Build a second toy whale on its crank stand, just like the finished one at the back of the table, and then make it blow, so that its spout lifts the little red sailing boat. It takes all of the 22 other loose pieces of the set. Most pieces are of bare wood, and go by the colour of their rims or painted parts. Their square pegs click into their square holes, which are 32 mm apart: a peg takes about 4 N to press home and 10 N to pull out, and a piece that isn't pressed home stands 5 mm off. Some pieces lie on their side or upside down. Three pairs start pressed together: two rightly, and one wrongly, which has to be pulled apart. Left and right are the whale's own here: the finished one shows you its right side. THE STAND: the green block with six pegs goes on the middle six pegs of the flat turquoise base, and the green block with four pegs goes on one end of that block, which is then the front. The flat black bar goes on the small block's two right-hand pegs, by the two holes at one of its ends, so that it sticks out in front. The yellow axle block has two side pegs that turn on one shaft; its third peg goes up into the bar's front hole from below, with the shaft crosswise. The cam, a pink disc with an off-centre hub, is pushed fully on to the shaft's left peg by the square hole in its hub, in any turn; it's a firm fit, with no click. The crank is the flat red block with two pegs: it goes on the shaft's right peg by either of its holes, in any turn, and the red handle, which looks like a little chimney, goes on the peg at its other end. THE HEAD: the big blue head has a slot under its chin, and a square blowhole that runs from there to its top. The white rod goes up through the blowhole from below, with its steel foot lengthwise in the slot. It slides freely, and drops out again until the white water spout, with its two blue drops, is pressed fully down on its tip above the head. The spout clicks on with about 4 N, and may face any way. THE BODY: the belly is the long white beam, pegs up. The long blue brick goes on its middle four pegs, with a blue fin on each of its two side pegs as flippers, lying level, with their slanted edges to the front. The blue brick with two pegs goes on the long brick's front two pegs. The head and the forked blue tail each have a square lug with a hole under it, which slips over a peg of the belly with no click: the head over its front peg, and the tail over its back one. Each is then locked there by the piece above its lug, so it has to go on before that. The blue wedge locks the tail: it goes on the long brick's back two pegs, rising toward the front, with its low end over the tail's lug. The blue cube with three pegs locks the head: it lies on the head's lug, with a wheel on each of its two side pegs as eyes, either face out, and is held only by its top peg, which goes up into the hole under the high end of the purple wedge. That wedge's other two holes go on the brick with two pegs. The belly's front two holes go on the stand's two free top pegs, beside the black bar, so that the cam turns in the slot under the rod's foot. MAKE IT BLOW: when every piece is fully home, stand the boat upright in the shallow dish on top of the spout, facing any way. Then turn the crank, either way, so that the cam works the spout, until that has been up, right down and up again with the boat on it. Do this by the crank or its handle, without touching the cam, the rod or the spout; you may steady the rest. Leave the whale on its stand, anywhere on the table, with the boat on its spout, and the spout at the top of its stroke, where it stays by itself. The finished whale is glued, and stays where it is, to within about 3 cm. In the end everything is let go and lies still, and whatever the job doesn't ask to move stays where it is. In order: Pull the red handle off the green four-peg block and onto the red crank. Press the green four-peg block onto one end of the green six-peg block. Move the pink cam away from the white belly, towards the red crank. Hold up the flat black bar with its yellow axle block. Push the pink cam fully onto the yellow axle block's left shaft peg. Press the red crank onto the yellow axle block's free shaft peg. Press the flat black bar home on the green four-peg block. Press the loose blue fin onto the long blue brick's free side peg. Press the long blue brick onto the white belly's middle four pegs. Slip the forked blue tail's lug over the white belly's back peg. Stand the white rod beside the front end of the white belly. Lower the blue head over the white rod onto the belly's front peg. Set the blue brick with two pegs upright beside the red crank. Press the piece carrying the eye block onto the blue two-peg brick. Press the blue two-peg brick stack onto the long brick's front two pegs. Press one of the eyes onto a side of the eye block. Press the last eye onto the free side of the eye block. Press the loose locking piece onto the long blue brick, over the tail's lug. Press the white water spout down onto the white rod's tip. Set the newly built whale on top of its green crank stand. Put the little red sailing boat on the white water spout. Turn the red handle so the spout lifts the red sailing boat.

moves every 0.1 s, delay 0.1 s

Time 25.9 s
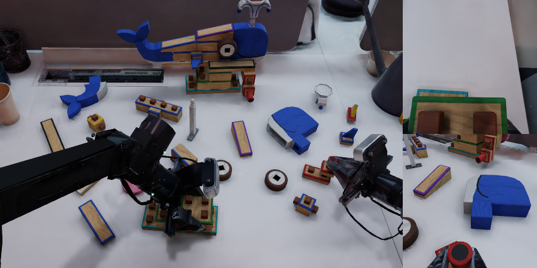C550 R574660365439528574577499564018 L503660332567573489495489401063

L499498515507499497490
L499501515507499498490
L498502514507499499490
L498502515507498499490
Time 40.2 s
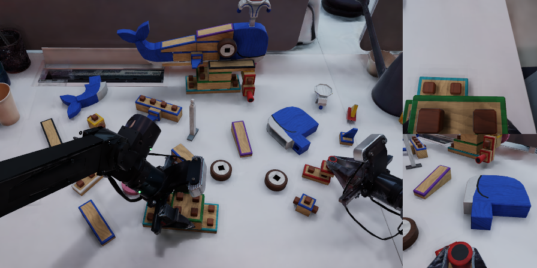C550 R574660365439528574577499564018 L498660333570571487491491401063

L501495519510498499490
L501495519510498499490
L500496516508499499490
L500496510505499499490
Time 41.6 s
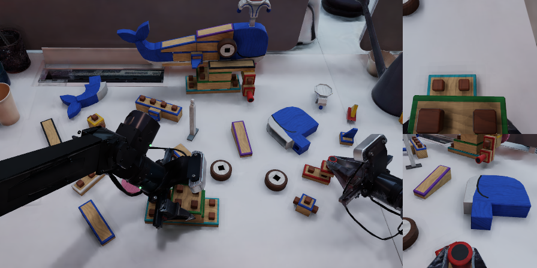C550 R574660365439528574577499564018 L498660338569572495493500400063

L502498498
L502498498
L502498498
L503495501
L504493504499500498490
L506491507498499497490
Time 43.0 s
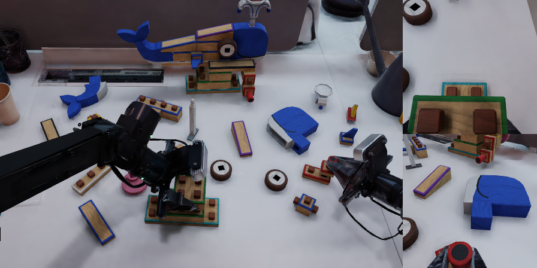C550 R574660365439528574577499564018 L500657342572570496495500400063

L501504498
L501503499
L501502499
hold
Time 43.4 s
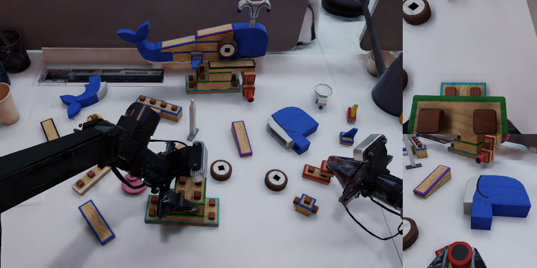C550 R574660365439528574577499564018 L500657341572569495495499400063

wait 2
L499501500
L498502500
L498503500
L498505500
L499505500
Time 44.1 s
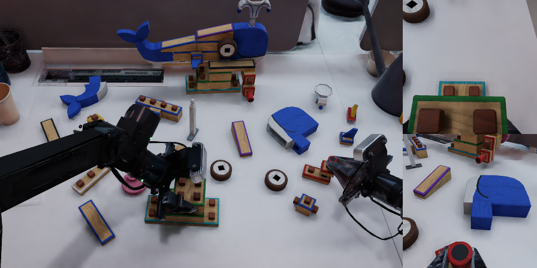C550 R574660365439528574577499564018 L499658341572569495495498400063

L500503501
L500502501
L500502501
L500502501
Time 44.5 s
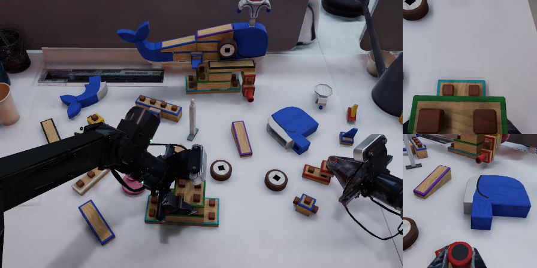C550 R574660365439528574577499564018 L500660341572569495495498400063

L500503501
L500503501
L500504500
L500505500
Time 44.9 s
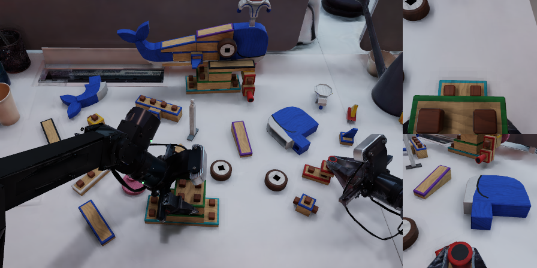C550 R574660365439528574577499564018 L500660342572569495495499400063

L500506499
L500504499
hold
hold
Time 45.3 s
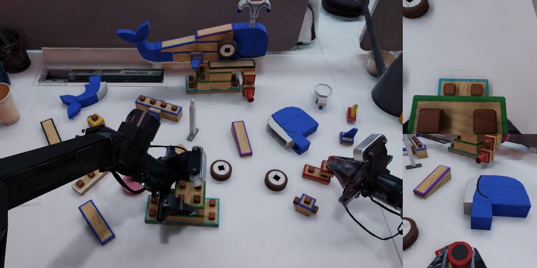C550 R574660365439528574577499564018 L500661341573569495495498400063

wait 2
L495515496498499505490
L489529493495498510490
L487535492494498512490
L481545490493497516490
L476556487491496521490
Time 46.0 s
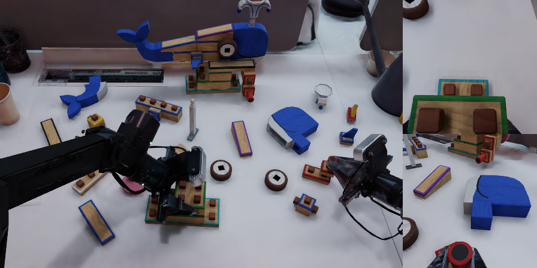C550 R574660365439528574577499564018 L500662341574567495495498400063

L476553488492496522490
L476548489493496521490
L482532493497497516490
L489517496499498511490
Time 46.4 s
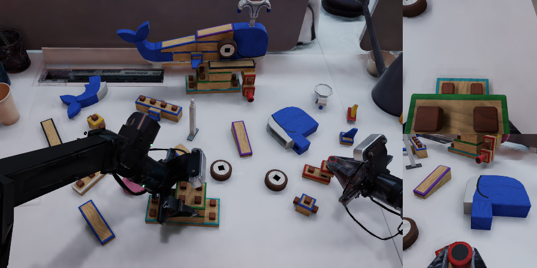C550 R574660365439528574577499564018 L500663341574567494494497400063

L495505499501499507490
L501493501502500502490
L500494500
L499497499
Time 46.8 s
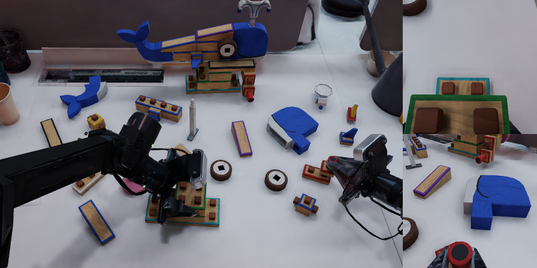C550 R574660365439528574577499564018 L500664342573569495494499400063

L499497499
L499497499
L499497499
L499497499
L499497500
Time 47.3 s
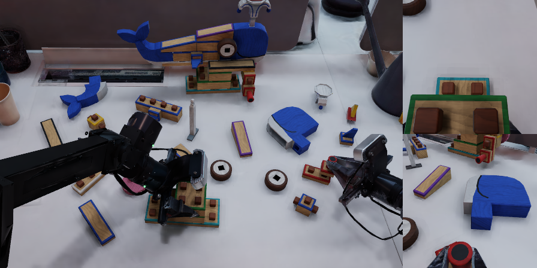C550 R574660365439528574577499564018 L500663341572569494494498400063

L499498500
L500498501
L500498502
L500498502
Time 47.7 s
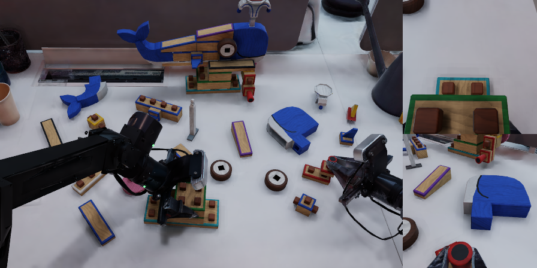C550 R574660365439528574577499564018 L500663341571570494494498400063

L500499501
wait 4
L501499501500500499514
L501499501500500499509
L501499500500500499506
hold
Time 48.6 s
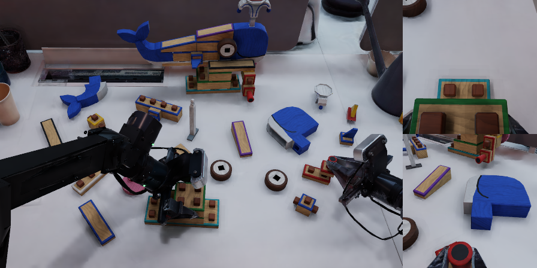C550 R574660365439528574577499564018 L500662341572569495494499400072

L499502499
L499502499
L499502499
L499502499
L500502499
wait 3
R500503500
R500505499502500500490
R500505499
R499504499
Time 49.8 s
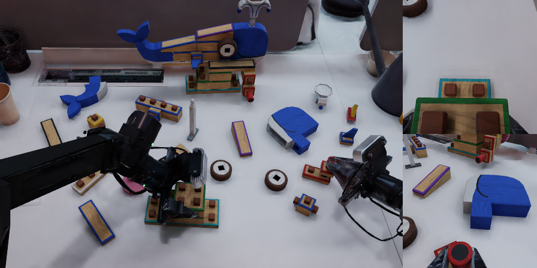C550 R574661365439527574577498564018 L500662341572569495494499400072

R499502500
R500503499
R500504499
R499504499
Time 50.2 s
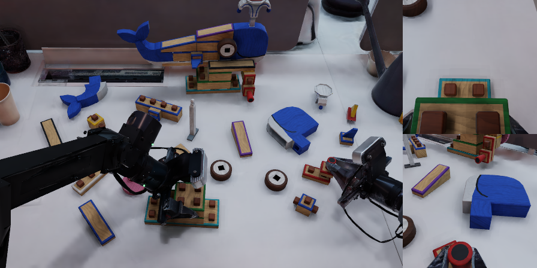C550 R574661365439526575577497564018 L500663341572569495494499400072

R499506499
R500507499
R500508499
R500509499
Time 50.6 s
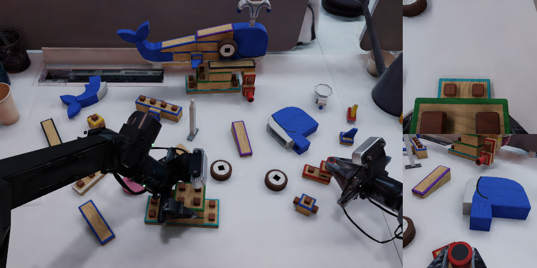C550 R574661366438525574576496565018 L500663341572569495494499400072

R501509499497501500490
R501509499496502500490
R501509499496502500490
R501509499496502500490
R501509498496502500490
R501509498496502501490
R501509499496502501490
R501508499497501500490
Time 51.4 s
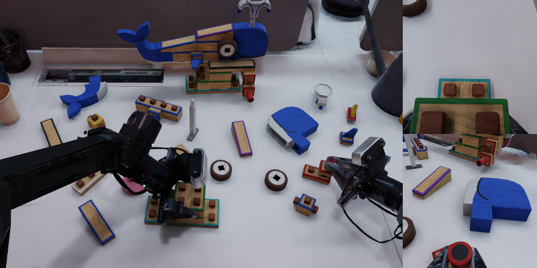C550 R574661366438525574576496565018 L500663341572569495494499400072

R501507499497501500490
R501508498497501500490
R501508498497501500490
R501508498497501500490
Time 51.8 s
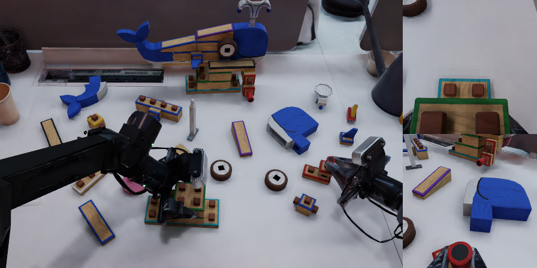C550 R574661366438525574576496565018 L500663341572569495494499400072

R501508498497501500490
R501508498497501500490
R501508498497501500490
R501508498497501500490
R501503499499501500490
R500498500501500500490
R500498500
R500498500
R500494499499500500490
R501490498497501500490
R500492498
R500495499
R499495500503499499490
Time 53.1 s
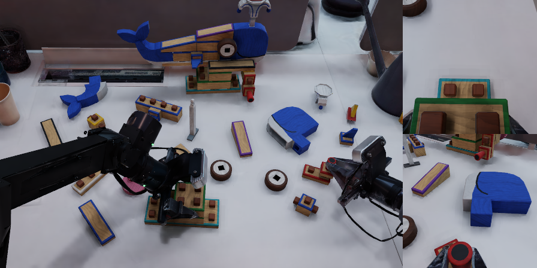C550 R574661365440529574578500563018 L500663341572569495494499400072

R499495501503499499490
R499496501503499500490
R500496500503499500490
R500495501503499500490
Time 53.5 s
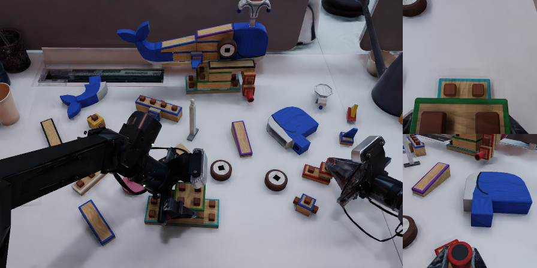C550 R574663365440530574578501563018 L500663341572569495494499400072

R499490501505498500490
R499490502505498499490
R500490502505498499490
R500491501504498500490
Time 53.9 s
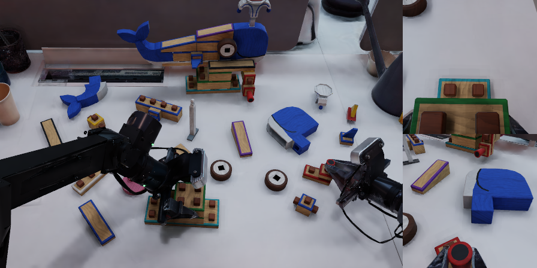C550 R574662365440530574578500563018 L500663341572569495494499400072

R499492501503498500490
R499494501503498500490
R499496501
R499497500
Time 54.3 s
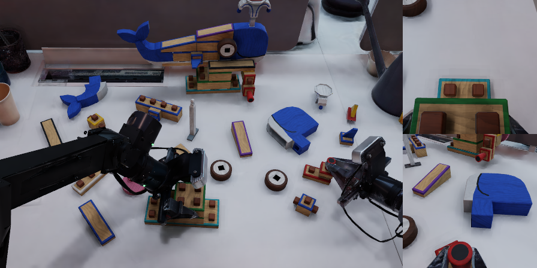C550 R574661365439527574577498564018 L500663341572569495494499400072

hold
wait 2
R501498501497500499490
R501497501494500498490
R500500501494500498490
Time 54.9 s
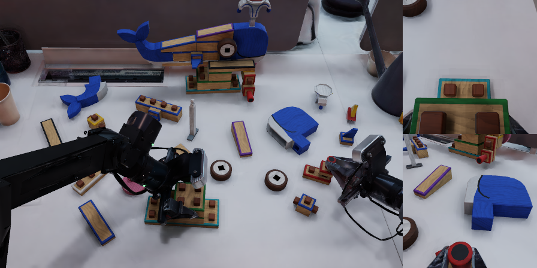C550 R574659366438529573576499565018 L500663341572569495494499400072

R500507500496501499490
R500509499
R500508500
R500507500
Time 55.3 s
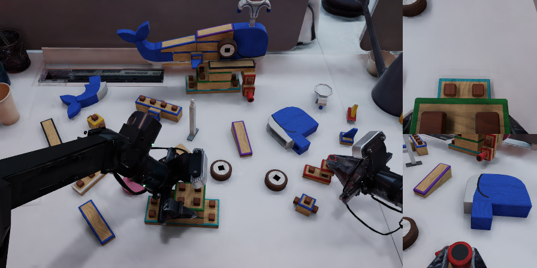C550 R574659366439531573576499565018 L500663341572569495494499400072

R500506500
R500505499
R500505499
R500505500
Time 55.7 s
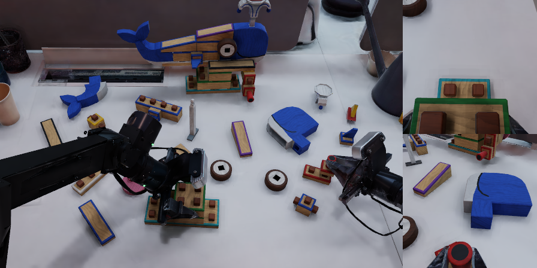C550 R574660366439531573576500565018 L500663341572569495494499400072

R500504500
R500502500
hold
hold
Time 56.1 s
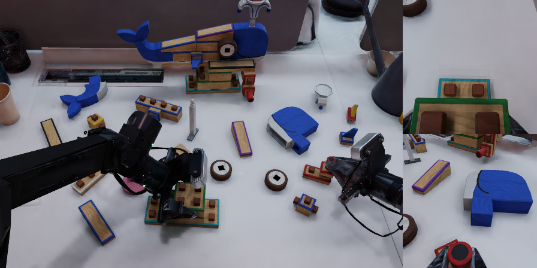C550 R574661366439532573577500564018 L500663341572569495494499400072

R500503499
R499505498
R500504499
R500503500
R500502500
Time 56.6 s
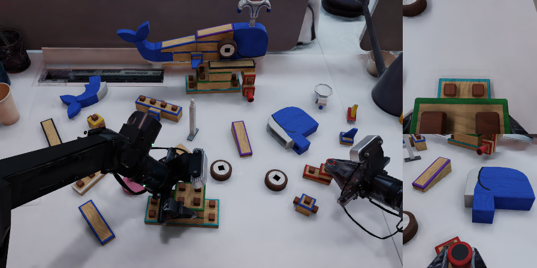C550 R574662365439532573577500564018 L500663341572569495494499400072

hold
R500502500
R500503500
R500504500
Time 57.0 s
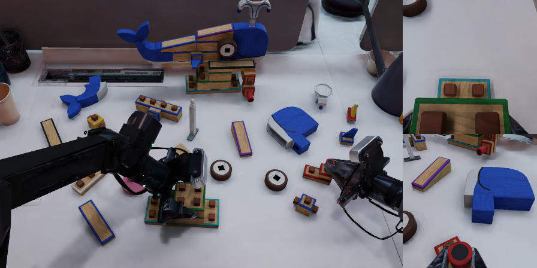C550 R574663365439531573577499564018 L500663341572569495494499400072

R500506500
R500507500
R501508500
R501507500497501501490
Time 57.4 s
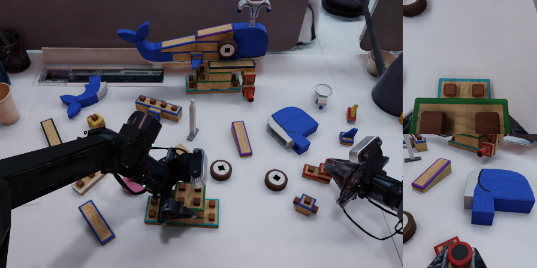C550 R574663366438530573576498565018 L500663341572569495494499400072

R501507500497501501490
R501507499497501500490
R501507499496501500490
R501507499496501500490
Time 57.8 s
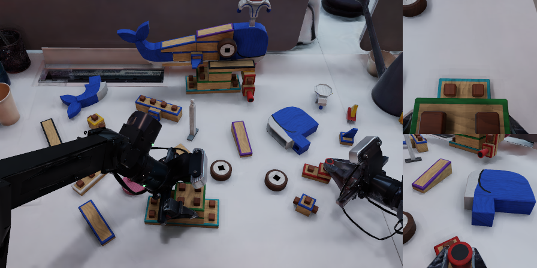C550 R574663366438530573576499565018 L500663341572569495494499400072

R501506499497501500490
R501505498
R501505498
R501505499
R501504499
R501504499
R501504499
R501504499
R501504499
R500504499
R500504499
R501504499
R501504499
R500501500 L493492500
R500498500501500500490 L486484500
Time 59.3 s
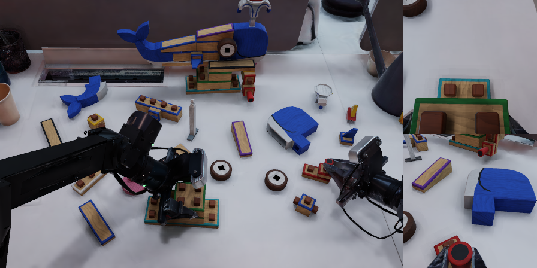C550 R574663366438531572576499565018 L500663341572569494494498400072

R500496500 L485470501501496496500
R500494500 L489459503504492493500
R500494500 L494465502503492493500
R499491500499500500490 L508469501503491493500
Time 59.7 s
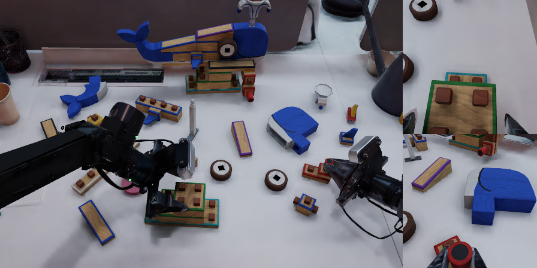C550 R574663366438531572576499565018 L495651341575566501501500400072

R499488501 L518470500503489492500
R499486501499500500490 L521470501504489492500
R499489502 L527476503505488492500
R498491502503498500490 L531485504504486492500
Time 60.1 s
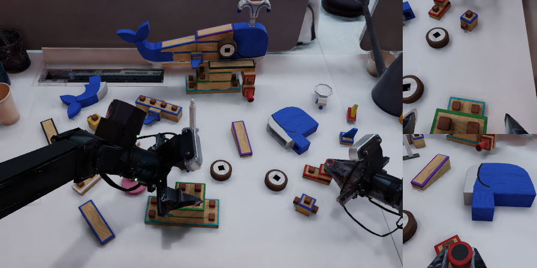C550 R574663365440535572577503563018 L502643340580558512513502401072

R498491503505498500490 L533488503504487492500
R498492503505498500490 L534488505505486492500
R498492503505498500490 L535489506505485491500
R499493503504498500490 L534490505505486491500
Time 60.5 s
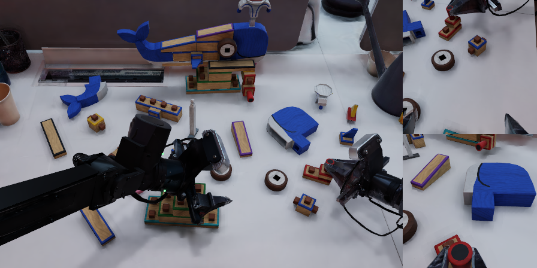C550 R574663366440535572577503564018 L516641338582551525527504404072

R498493502504498500490 L534493505505486491500
R498493502504499500490 L535496506505485491500
R498493502504499500490 L533495505505486491500
R498492503503499500490 L531500505505486491500
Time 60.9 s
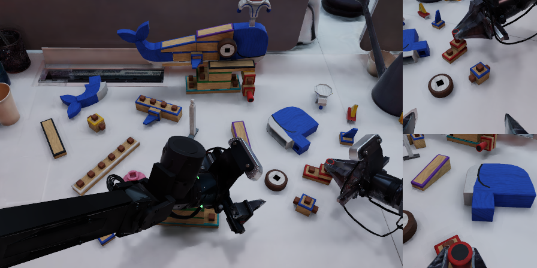C550 R574663366439534572577502564018 L530642338582543539540505409072

R499493503503499500490 L531506506505485490500
R499494502 L528508505504486491500
R499494501 L521514506504486490500
R499495501 L516515508505485490500
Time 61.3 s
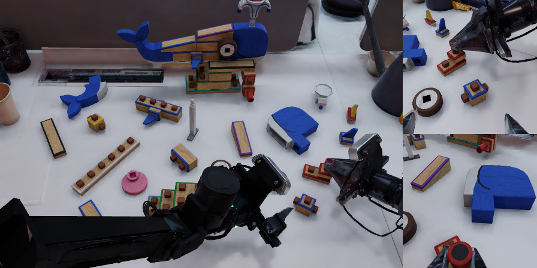C550 R574662366439534572577501564018 L541649337579534551553504415072

R499495501 L512516507505486490500
R500496501 L506505505504491493500
R500497500 L502502506504492494500
R499497500 L501503507504492494500
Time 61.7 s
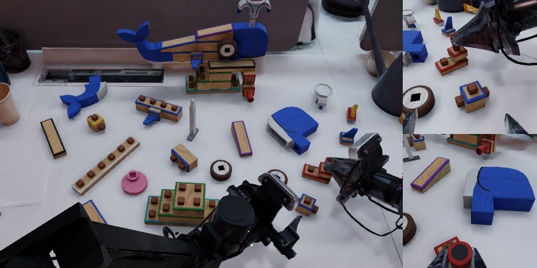C550 R574662366439533572577501564018 L544655338575527560562503421072

R499498500 L502508505503492494500
L502505504503493495500
L500499505503494495500
L500497505502495496500
